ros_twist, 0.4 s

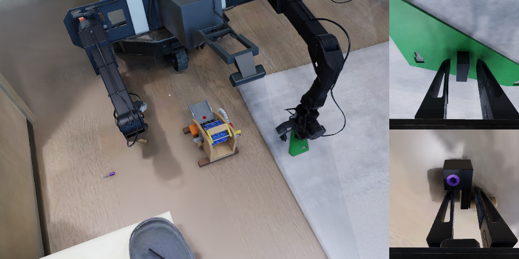R 120 -296 24, -9 10 -99, 64 76 2, 24. L 388 304 29, 2 18 -98, -99 11 0, 28. Camera 806 -337 1129, -47 20 -86, 39 92 0

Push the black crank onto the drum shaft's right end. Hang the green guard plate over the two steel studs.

right_twist: {linear: {x: -0.001, y: 0.001, z: -0.001}, angular: {x: 0.00, y: 0.00, z: 0.00}}
right_gripper: {position: 0.021}
left_twist: {linear: {x: 0.000, y: 0.002, z: 0.002}, angular: {x: 0.01, y: 0.00, z: 0.01}}
left_gripper: {position: 0.026}
